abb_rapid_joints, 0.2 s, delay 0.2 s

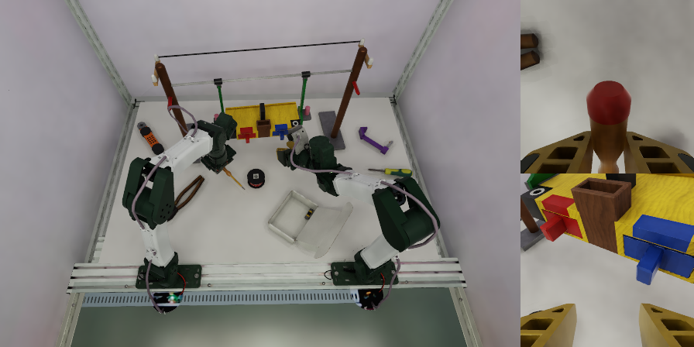R joints 27 91 44 24 -13 2, 387 -70 141, 70 60 -39, 61 -78 -12, 39. L joints -26 108 85 -58 -6 -71, 356 150 83, 18 2 -98, 70 -71 11, 19. Camera -172 10 950, 50 0 -87, -1 -100 -1
T_ROB_R: MoveAbsJ [26.7,90.8,43.5,24.2,-13.1,1.9], vmax, fine, tool0;
T_ROB_R: g_MoveTo 38.6;
T_ROB_L: MoveAbsJ [-26.1,108.4,85.1,-58.0,-6.0,-70.9], vmax, fine, tool0;
T_ROB_L: g_MoveTo 18.8;

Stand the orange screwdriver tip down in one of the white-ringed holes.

T_ROB_R: MoveAbsJ [22.4,104.3,48.7,46.7,-37.4,-3.6], vmax, fine, tool0;
T_ROB_R: g_MoveTo 41.0;
T_ROB_L: MoveAbsJ [-32.8,96.2,74.0,-41.4,-24.1,-63.7], vmax, fine, tool0;
T_ROB_L: g_MoveTo 0.0;
